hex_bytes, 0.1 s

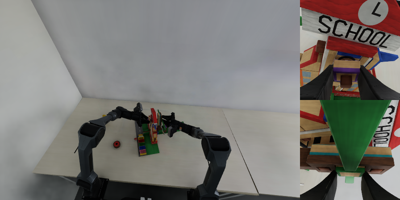R 121 724 506, -80 18 57, -3 -97 26, 30. L 9 720 489, 88 48 3, 17 -25 -95, 31. Camera 906, 2 72 69, 100 -3 0

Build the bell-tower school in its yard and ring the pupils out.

8008057FB800800800FFF800800800800800800FFF
